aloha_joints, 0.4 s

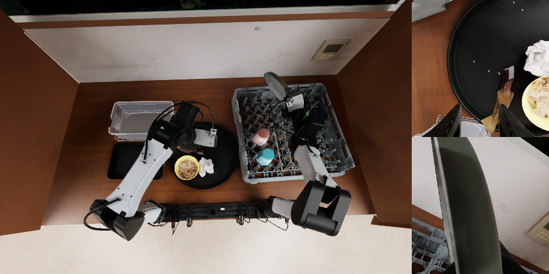R joints -18 84 47 30 -21 -31, 454 -334 271, 99 5 -10, 10 -87 48, 18. L joints -30 86 88 -67 8 68, 286 53 238, 26 -33 -91, -94 14 -32, 31. Camera 35 25 895, 36 0 -93, -4 -100 -1
[-0.520, 1.507, 1.529, -1.174, 0.140, 1.190, 0.32, -0.320, 1.463, 0.827, 0.521, -0.364, -0.542, 0.18]

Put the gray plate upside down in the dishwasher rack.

[-0.519, 1.507, 1.529, -1.174, 0.140, 1.190, 0.34, -0.315, 1.476, 0.811, 0.545, -0.327, -1.562, 0.00]
